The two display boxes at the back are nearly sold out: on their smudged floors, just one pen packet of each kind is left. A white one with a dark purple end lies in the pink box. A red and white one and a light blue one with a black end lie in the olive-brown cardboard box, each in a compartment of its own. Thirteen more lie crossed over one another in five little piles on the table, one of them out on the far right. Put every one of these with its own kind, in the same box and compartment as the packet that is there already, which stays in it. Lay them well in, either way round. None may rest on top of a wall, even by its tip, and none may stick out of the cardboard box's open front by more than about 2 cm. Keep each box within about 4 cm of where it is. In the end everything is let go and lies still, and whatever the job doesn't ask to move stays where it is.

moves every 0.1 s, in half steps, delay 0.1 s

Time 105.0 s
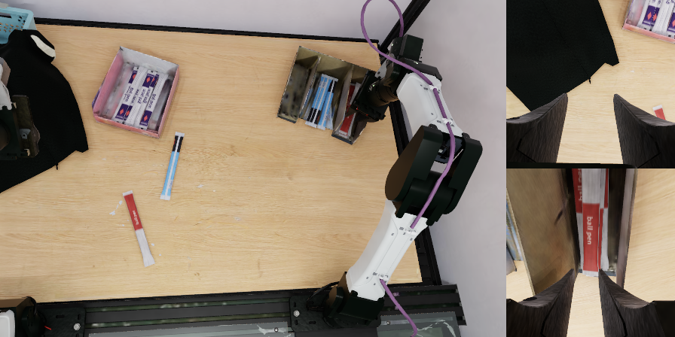C566 R596699375499594535591516462024 L420663330496566575600499507048

R499442496497502499511
R496424491496500501521
R496420483493500500514
R491422472488500501510
R488424465487500502500
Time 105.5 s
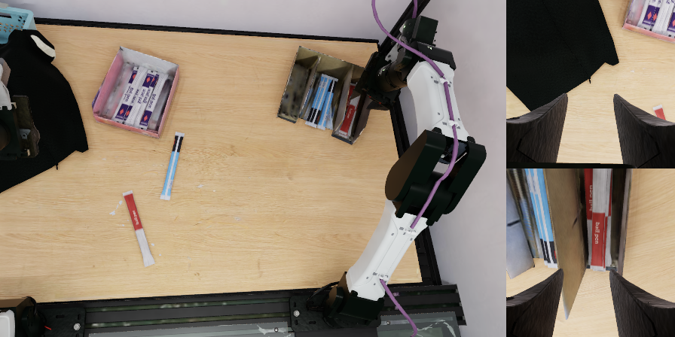C566 R597686380500591541591517462048 L420663330496566575600499507048

R463430452486498500500
R439438442486496500500
R397456422488494496500
R360450413494490492500
R340450405501488487500
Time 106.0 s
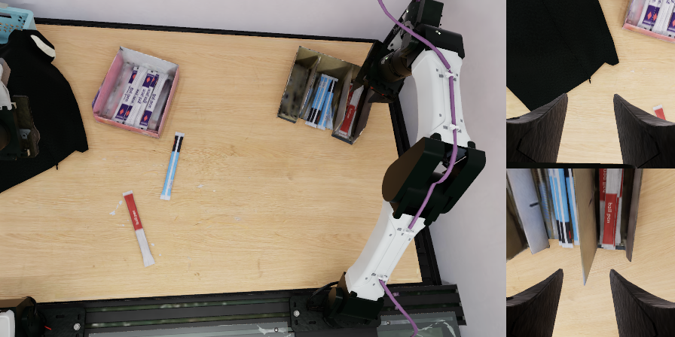C566 R589677375498593536591516463048 L420663330496566575600499507048

R341450417512490485500
R353468425513494484500
R364486430513498484500
R366492433513500484500
R366492433515502483500
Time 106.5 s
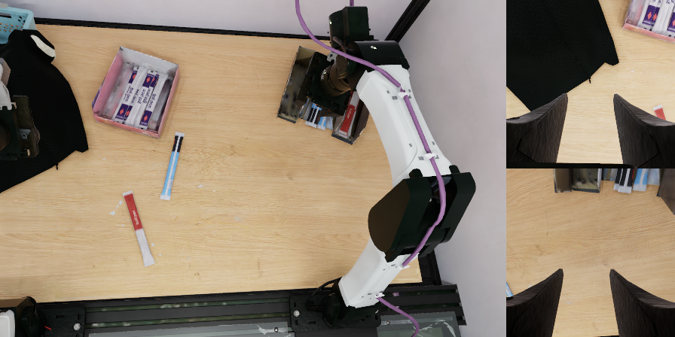C566 R558671360498592538596513474048 L420663330496566575600499507048

R366488433516502484500
R370488431518502483500
R374510430516504484500
R378532430518504483500
R378572433516504484500
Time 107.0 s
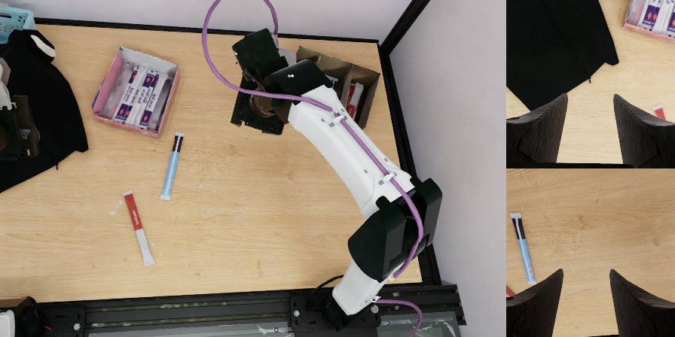C566 R523671345500590544598509484048 L420663330496566575600499507048

R377606435515504483500
R373632440514504481500
R373642443515504480500
R385630450518506483500
R396612459520506487500
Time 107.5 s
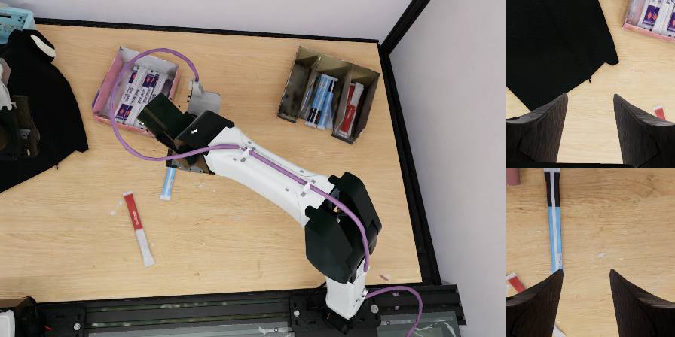C566 R494692330503588547599501490048 L420663330496566575600499507048

R428572483522506493500
R456542503521508496500
R489522512519508497500
R502514518517508496500
R509516513514504493500
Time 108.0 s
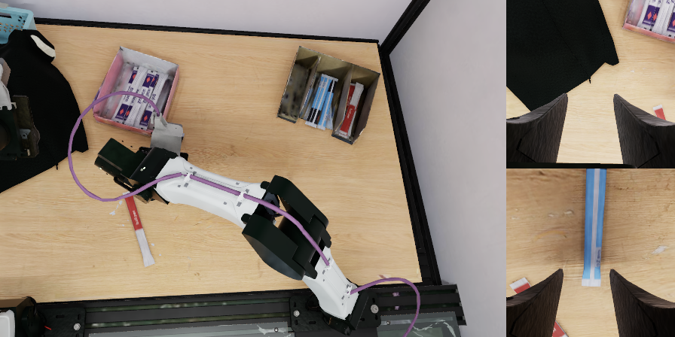C566 R480707324505586551599501490048 L420663330496566575600499507048

R516522509511502491500
R522526504508502487500
R526524502508502487500
R529520500507502486500
R531520499507502486500
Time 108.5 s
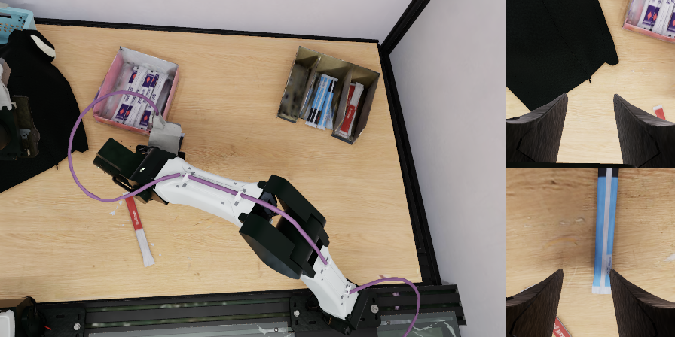C566 R478708325502585553599504489048 L420663330496566575600499507048

R531516499506502484500
R531516499506502484500
R531516499506502484500
R529516497504502485500
R525512498504502488500
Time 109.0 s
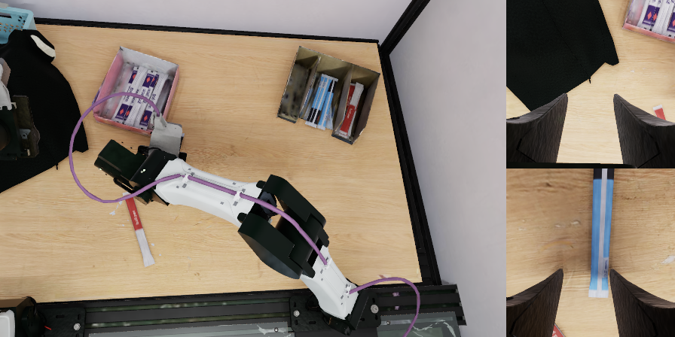C566 R479710326505584554599502488048 L420663330496566575600499507048

R515506497503500493500
R508500497
R504500495
R504500495
R504500495
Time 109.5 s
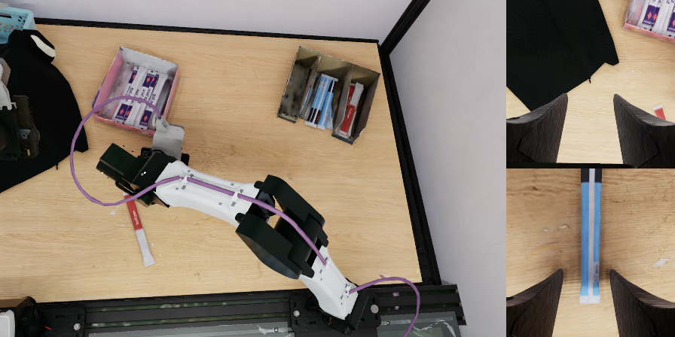C566 R481711326508582556599499488048 L420663330496566575600499507048

R504500495
R504500495
R504500495
R504500495
R504500495
R504500495
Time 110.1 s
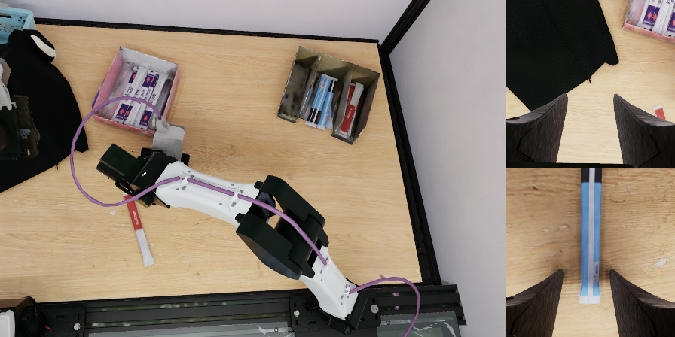C566 R481711326508582557599499488048 L420663330496566575600499507048

R504500495
R502502499499500498485
R498502501500500500485
R497502502501500502464
R497502502500500500474
R498502501500498500483
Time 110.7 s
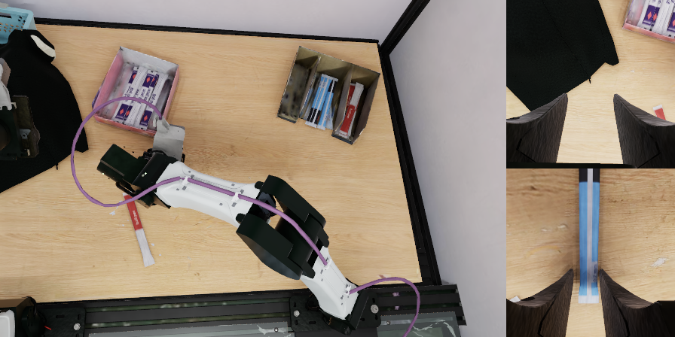C566 R482711326508582557599499487021 L420663330496566575600499507048

R498500501500498500493
R503492505500500500493
R510482508500500500493
R537448523498502501490
R564412539
R598374564498506504490
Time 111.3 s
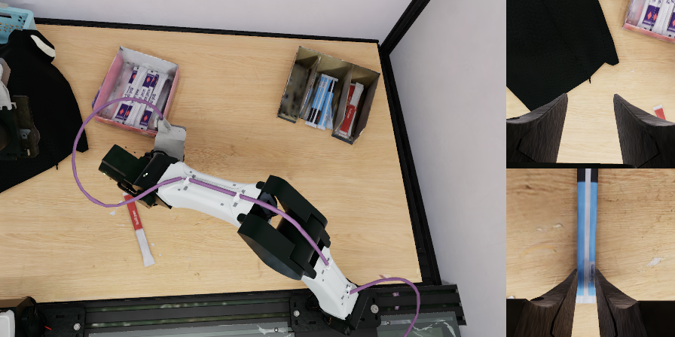C566 R485710326510583556599496488017 L420663330496566575600499507048

R611340587501508509490
R614326595504508514490
R618332587504506509490
R617356581501502509490
R613372583501500509490
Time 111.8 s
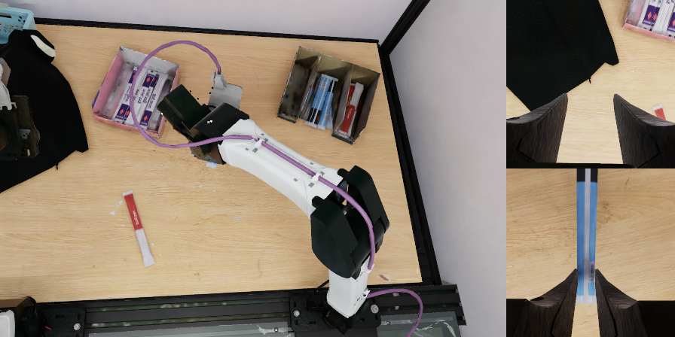C566 R511687340516584551597495478017 L420663330496566575600499507048

R613404586504500509490
R614426587504500509490
R613444590507500510490
R611450594509498511490
R608448601513498513490
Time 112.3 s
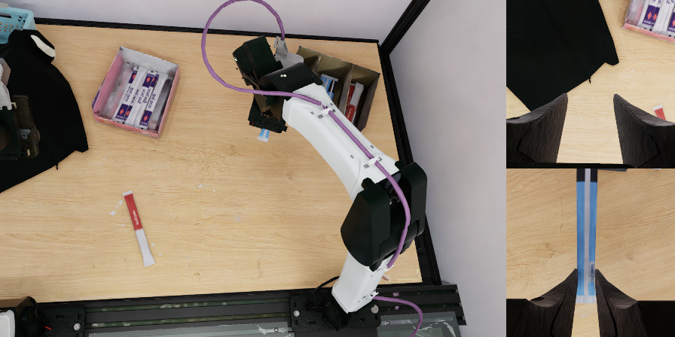C566 R539679353521588543595491471017 L420663330496566575600499507048

R607448609516498513490
R607456616518498512490
R607472621517500511490
R596508611513498508490
R585530602512498507490
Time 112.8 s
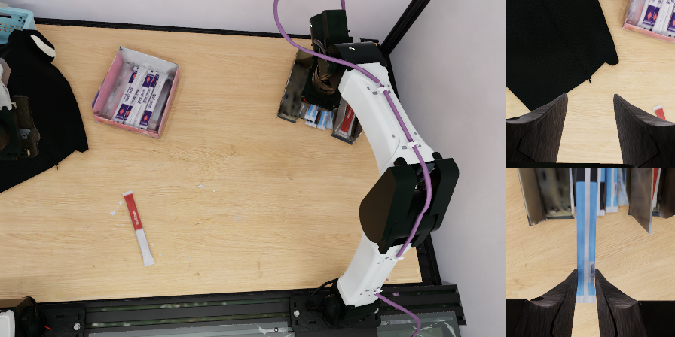C566 R565676367521589541593494465017 L420663330496566575600499507048

R551532584516494506490
R525520577521494506490
R503508570525492505490
R494512559523494506490
R493518550521496506490
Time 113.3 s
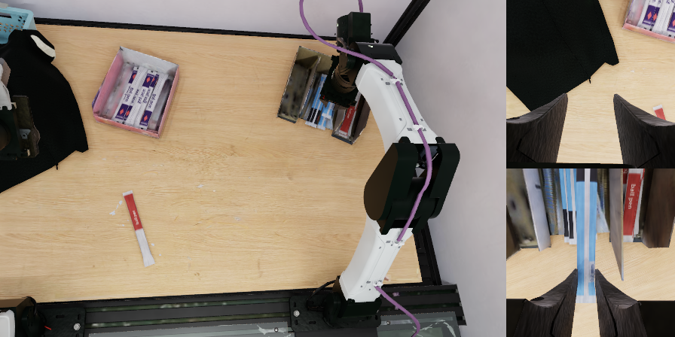C566 R576685373521590538593494464017 L420663330496566575600499507048

R492514549518496505490
R493502550519496504490
R493492550519496504490
R493490548519498504490
R494488545518498505490
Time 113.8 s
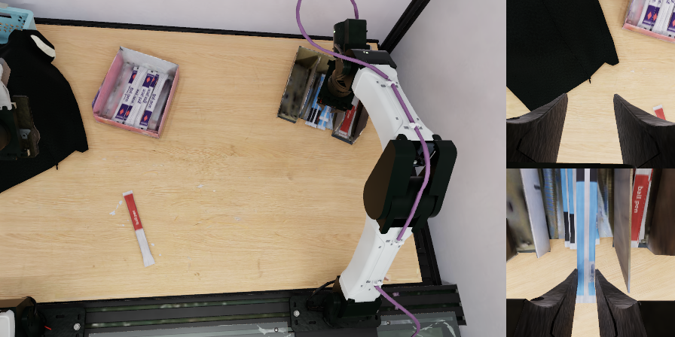C566 R576689373520590539594494466017 L420663330496566575600499507048

R494488545518498505490
R495488542518498505490
R493488541517498503490
R496490534514498503490
R498490526511500502490
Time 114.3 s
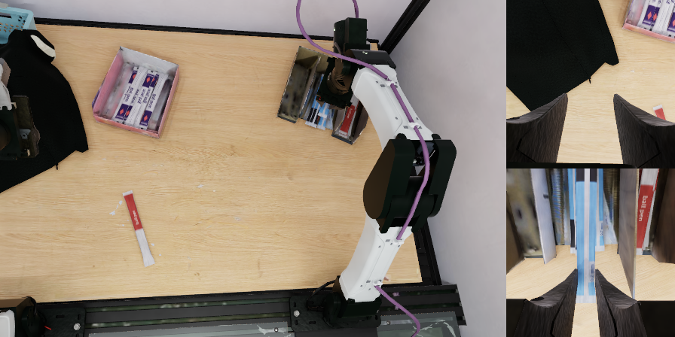C566 R575689376518589542594497466017 L420663330496566575600499507048

R498490516507500500490
R501490509
R501492504
R501492502
R501492502
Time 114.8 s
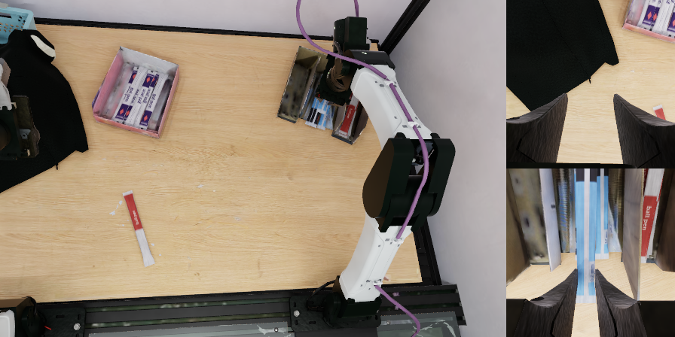C566 R574689379518587546594499466017 L420663330496566575600499506048

R501494502
R502496499
hold
R502500496
R502500496
R502500496
R502500496
R502500496
R502500496
R502500496
hold
R502516496
R501530494
R501550494500500500490
R501568494502500499490
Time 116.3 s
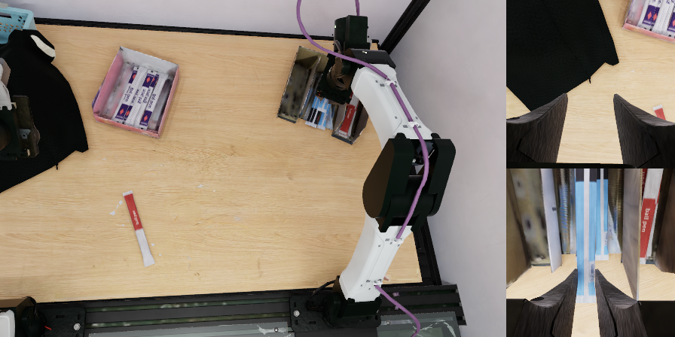C566 R575689379518587546594499466017 L420663330496566575600499506048

R504574502
R504572517507498500490
R507566532510498501490
R509568535509498499490
R510560529507500500490
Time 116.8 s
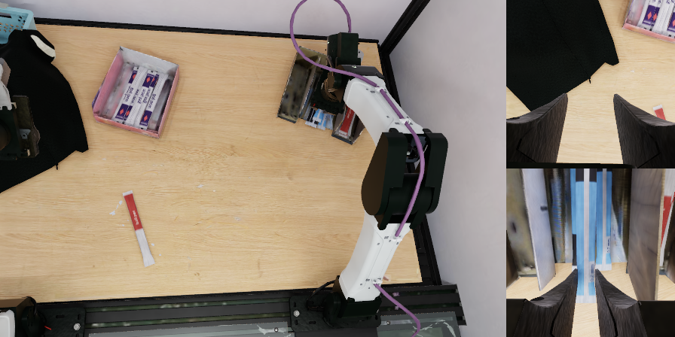C566 R575700379518586547594498467017 L420663330496566575600499506048

R511548524
R508532516
R507524510
R505518504501500502514
R504516502501500502510
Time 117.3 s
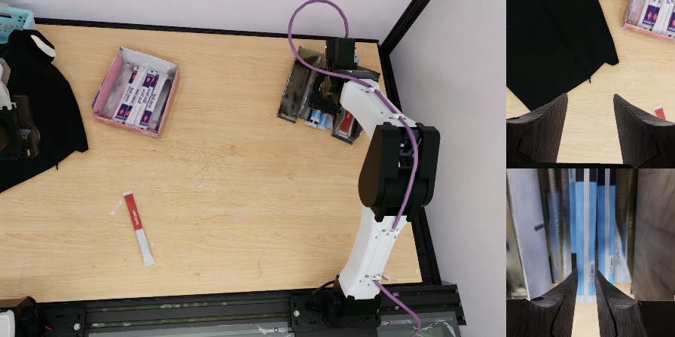C566 R576705383518585549594499467017 L420663330496566575600499506048

R503518501500500500508
R503518501
R503510501
R502502496
R493474476498496501510
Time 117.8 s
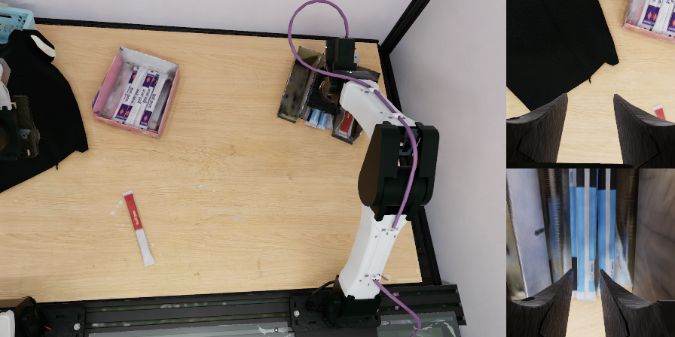C566 R576706383519585549594499467026 L420663330496566575600499506048

R484448458498494501510
R460424404498486501519
R438390364504480502512
R412372333508474502510
R399372327511470502500
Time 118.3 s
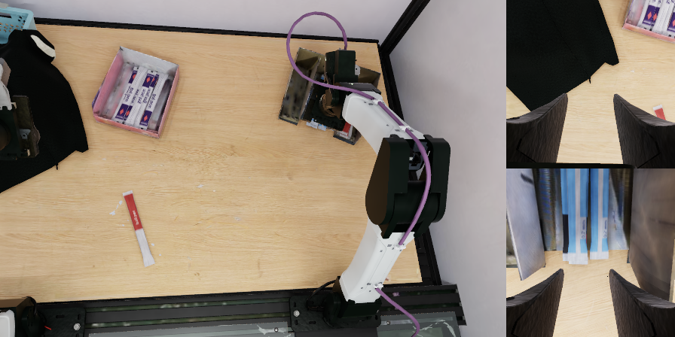C566 R573701368517587547596497471047 L420663330496566575600499506048

R394412328507470503500
R400454322501472502500
R401486323496476501500
R402498328494480499500
R395494344497482499500
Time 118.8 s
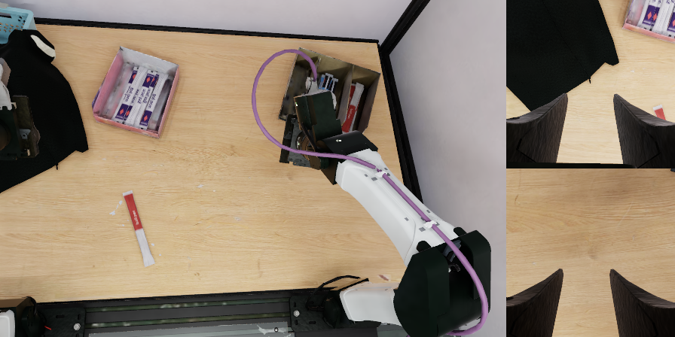C566 R552687336504584554600499495048 L420663330496566575600499506048

R395494354498484501500
R393496365500488500500
R392498375499490498500
R387500388499492498500
R379498403501492497500
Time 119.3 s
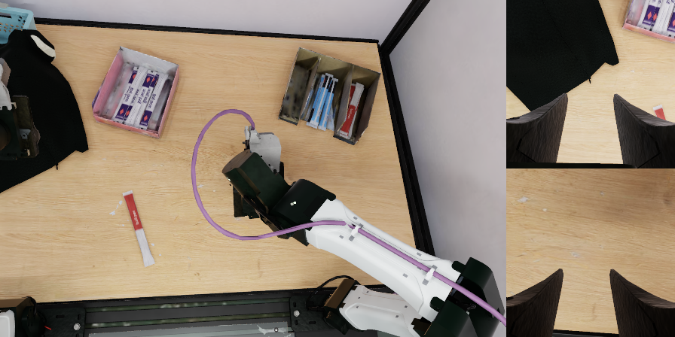C566 R526687309491584554599500517048 L420663330496566575600499506048

R366492421502492499500
R355486431504490502500
R351508439504490502500
R348530443506488501500
R356568450504488499500
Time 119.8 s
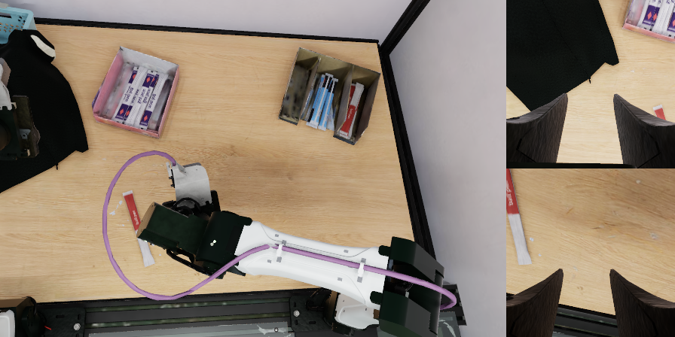C566 R496689293484584551595499531048 L420663330496566575600499506048

R356592457506486501500
R390578472504492507500
R418554485507496510500
R453520495506500513500
R464502500506502513500
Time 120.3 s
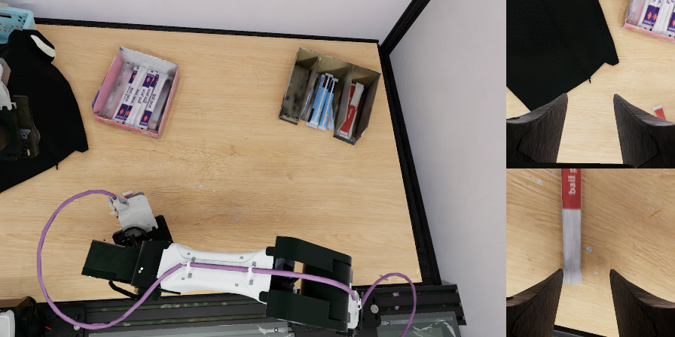C566 R477708286484586549591494540048 L420663330496566575600499506048

R473498499505502511500
R483506499504502507500
R491506497505502504500
R495506496
R499504496
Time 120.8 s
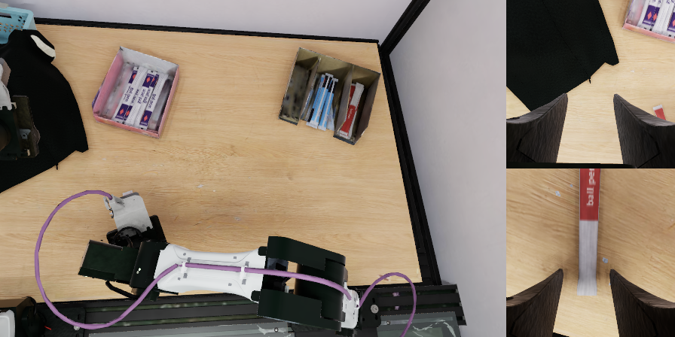C566 R472710286479584550592499540048 L420663330496566575600499506048

R504504495
R506504494
R507504493
R508504494
R508504494
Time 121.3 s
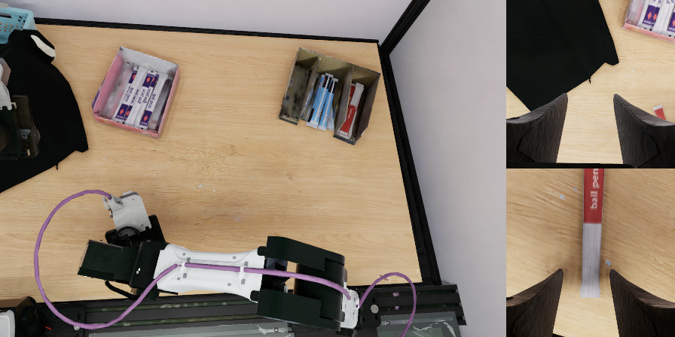C566 R472710286478583550592500540048 L420663330496566575600499506048

R508504494
R507504496
R507502500
R507502500
R507500500
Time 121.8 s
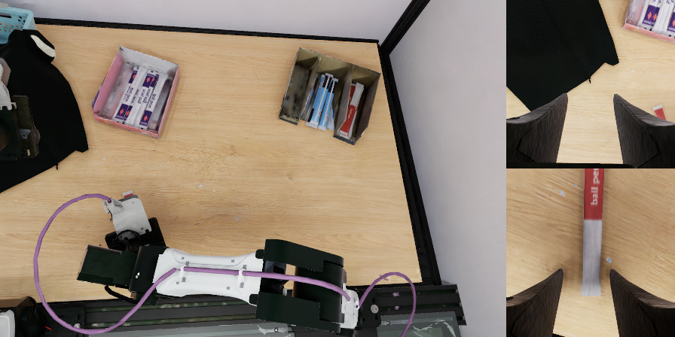C566 R472710286478583552592499540048 L420663330496566575600499506048

R506500501
R504500499
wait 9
R502500499499500498485
R500500500500500500485
R500500500500500500464
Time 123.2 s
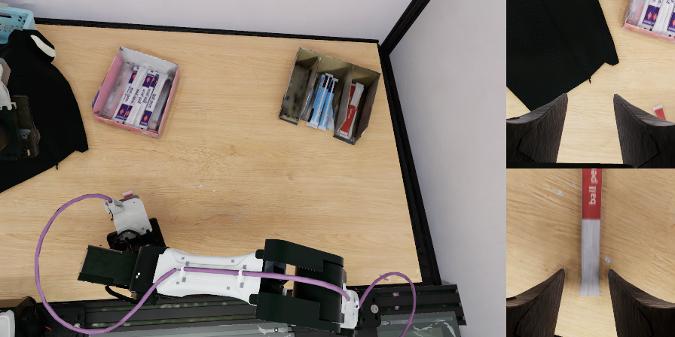C566 R472711286479583552592499539039 L420663330496566575600499506048

R497500499500500500474
R497498499500500500482
R496498501498498501493
R501490504498500501493
R507480507498500501493
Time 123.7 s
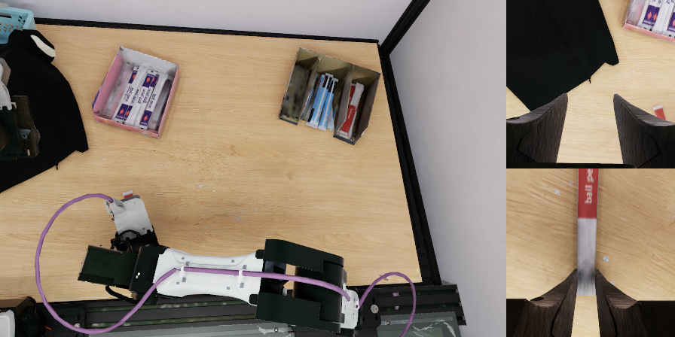C566 R473711286479583552592499538017 L420663330496566575600499506048

R534446525497506502490
R563412544497510502490
R597374572496516508490
R609348588494520513490
R616344591494520516490
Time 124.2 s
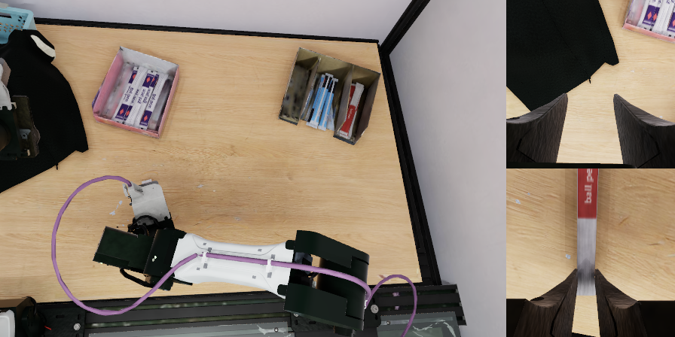C566 R484701293486584553595496532017 L420663330496566575600499506048

R622356585493518512490
R627372579491516508490
R629380575489514505490
R625396575490514507490
R616402579493512512490
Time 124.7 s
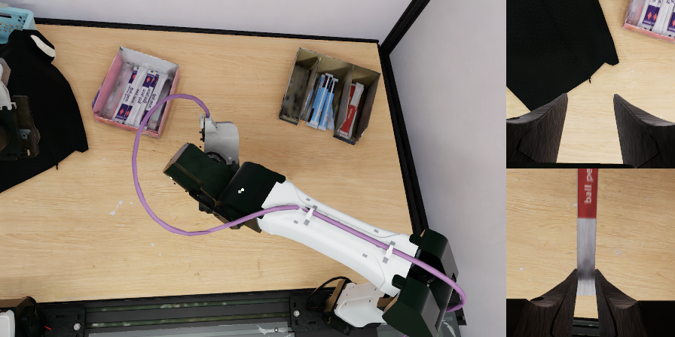C566 R508678310492585552599501515017 L420663330496566575600499506048

R614432580497512514490
R612456581497510514490
R607470585499510517490
R604476587502508518490
R602476591505508518490
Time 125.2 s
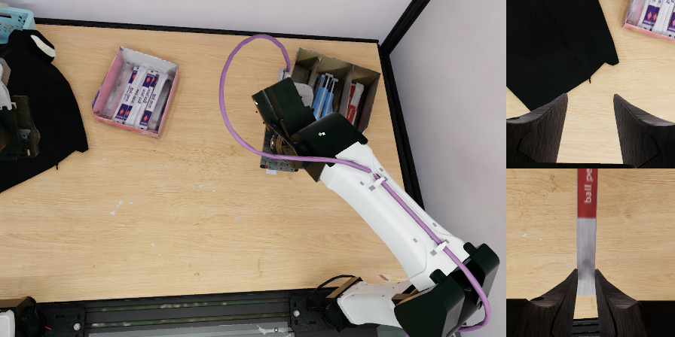C566 R539669328501588547600502494017 L420663330496566575600499506048

R600474599508506519490
R595472610511508519490
R595474620512508518490
R597476620514508517490
R601476622516508516490
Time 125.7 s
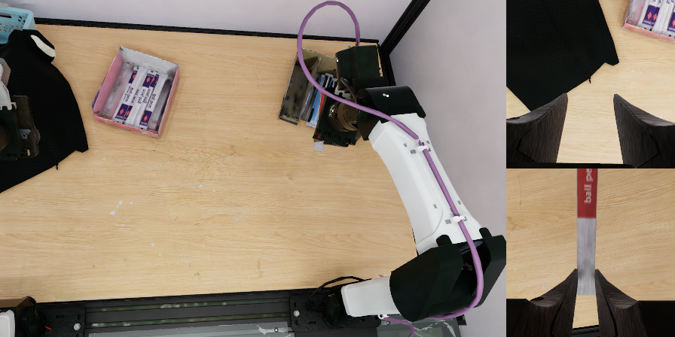C566 R565669343504591542597506477017 L420663330496566575600499506048

R606478622516510513490
R607484621516510513490
R596508607513508513490
R587530594512506511490
R555534571514502510490
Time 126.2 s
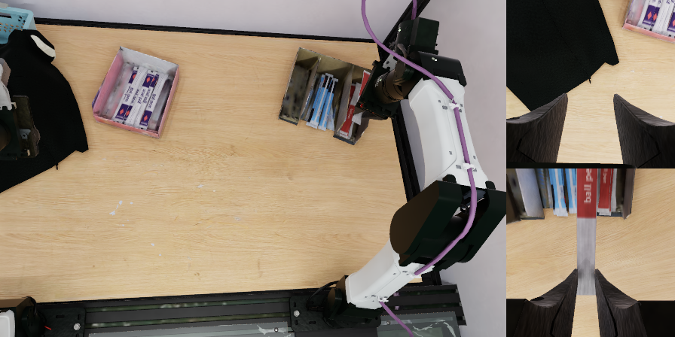C566 R589671361506591541593510464017 L420663330496566575600499506048

R530526562517498508490
R507512558523494506490
R500510553525494505490
R497516545522494504490
R495516539519494504490
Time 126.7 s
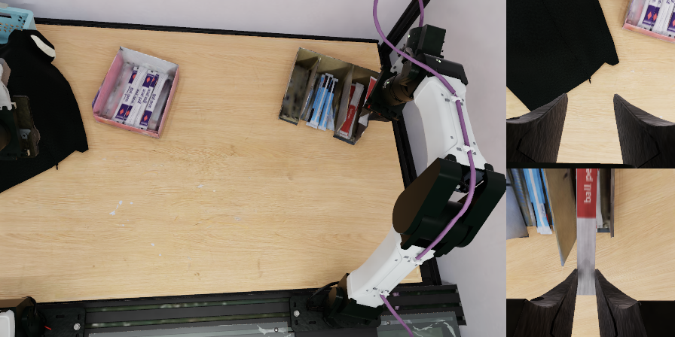C566 R595680364506592539591511460017 L420663330496566575600499506048

R495502539519494504490
R496494541519494504490
R498490540519494504490
R497490538518494505490
R496490537518494505490
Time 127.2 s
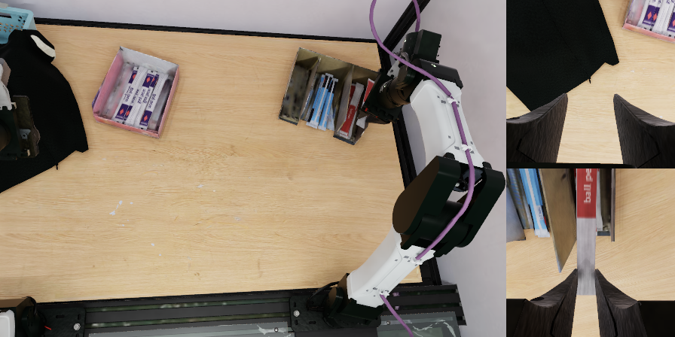C566 R595682365506592539591511461017 L420663330496566575600499506048

R495490535518494505490
R495492532517496503490
R498494526512496504490
R499496517508498502490
R501496512
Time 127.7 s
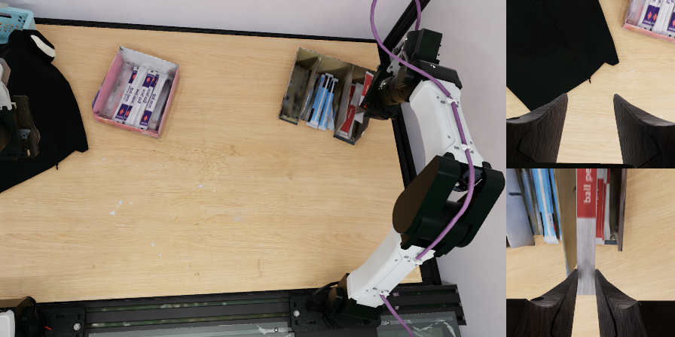C566 R594682368503589545592515464017 L420663330496566575600499506048

R503498505
hold
hold
R503500498
hold
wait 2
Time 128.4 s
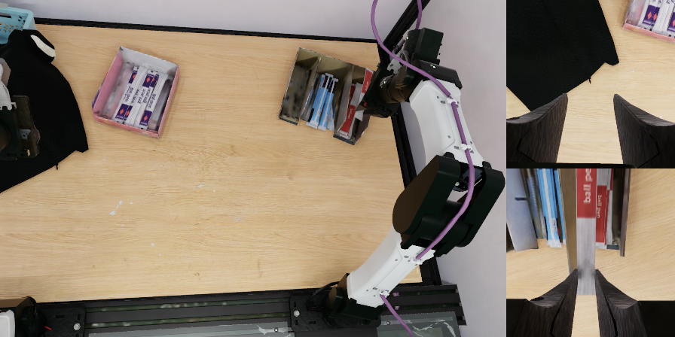C566 R594681370502588547592517465017 L420663330496566575600499506048

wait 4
R502512496497500499490
R502526496496500501490
R506546494494498502490
R507562493492498503490
R509572499492496503490
R508572509495496503490
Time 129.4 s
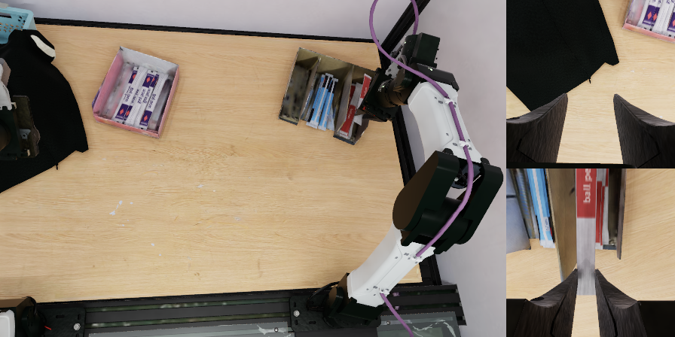C566 R595685369502590544592516464017 L420663330496566575600499506048

R506562523497496502490
R504556528
R503542529
R504524531
R503502529508498502490
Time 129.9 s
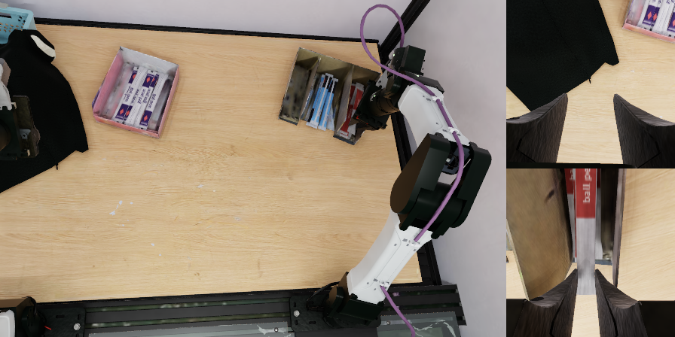C566 R597700370501593537592514464017 L420663330496566575600499506048

R501494523507498503490
R501492519506498501514
R497492514506498501508
R498492511506498501506
R497492509
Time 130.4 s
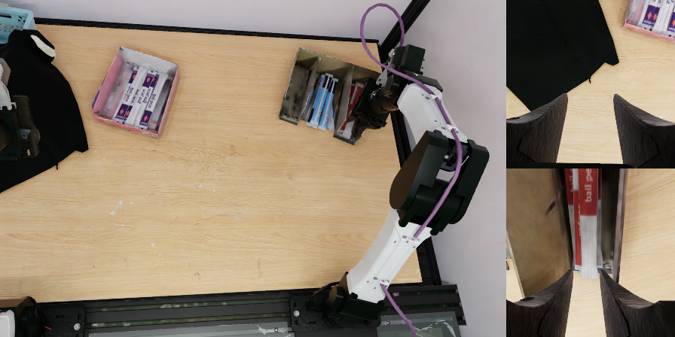C566 R597700372500592539592515464026 L420663330496566575600499506048

R499492510
R499492510
R498494508
R500494507
R501496504
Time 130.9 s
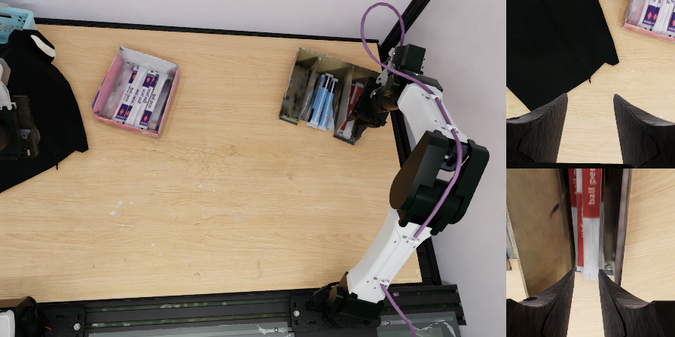C566 R597700373500592540592516465024 L420663330496566575600499506048

R501486502
R500476500
R500440500500500500521
R498406494497500499521
R496376486496500501519
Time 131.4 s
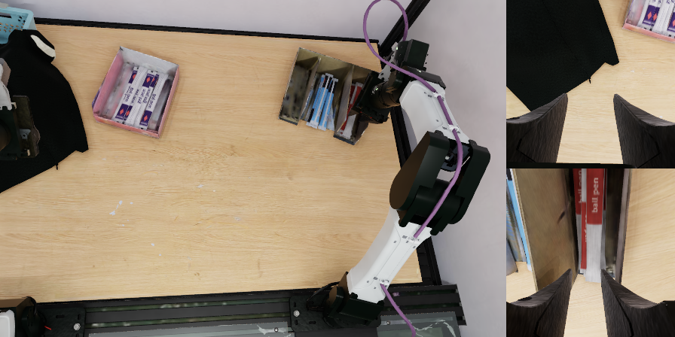C566 R597696375500590543592516465037 L420663330496566575600499506048

R493364478493500500505
R479384468502500489500
R467406465511498481500
R452450465526500463500
R443464483543502449500
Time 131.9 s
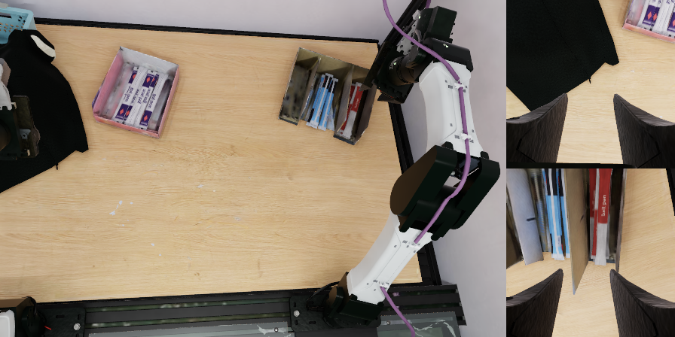C566 R596674377504587549593515467048 L420663330496566575600499506048

R459478503547506454500
R483476526545510463500
R512472533535512474500
R526478521522514483500
R521480506514512488500
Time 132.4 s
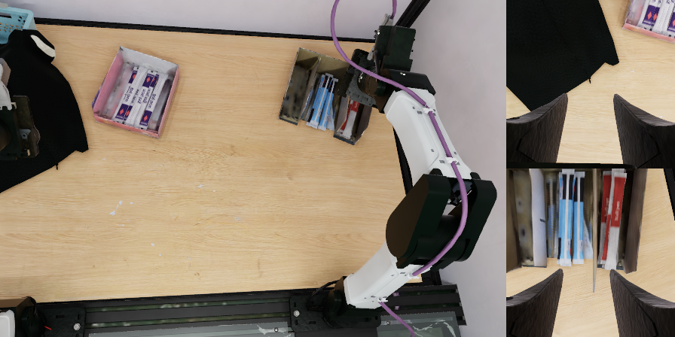C566 R587674376517575564596502472048 L420663330496566575600499506048

R516480499511508491500
R513484494507508493500
R511486491506506494500
R508488490504506495500
R504490495
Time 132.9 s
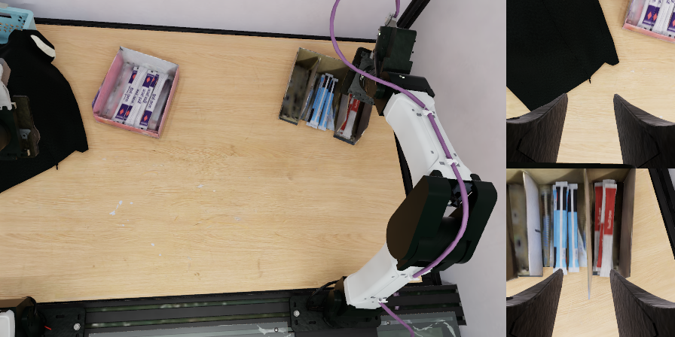C566 R589673377522571567595500469048 L420663330496566575600499506048

R501494497
hold
R494506499
R494506499
R494504499
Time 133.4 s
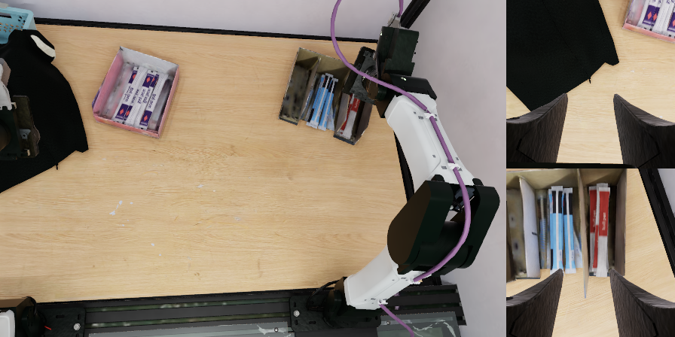C566 R590671376524570568595499467048 L420663330496566575600499506048

R496504501
R497504499
R497504499
R497504499
R499504498
